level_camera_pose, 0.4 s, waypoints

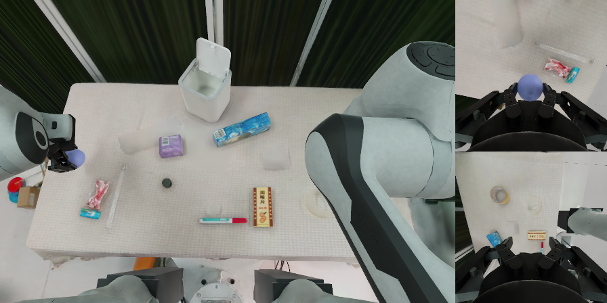R 233 548 195, 0 100 -2, -2 -2 -100, 85. L -458 742 282, 0 100 1, 18 1 -98, 56. Camera 853, 1 93 38, 100 -2 0
R558637299500600498498498400085 L385685320500600501518501402056

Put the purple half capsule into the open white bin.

L420669342500600499552500415016
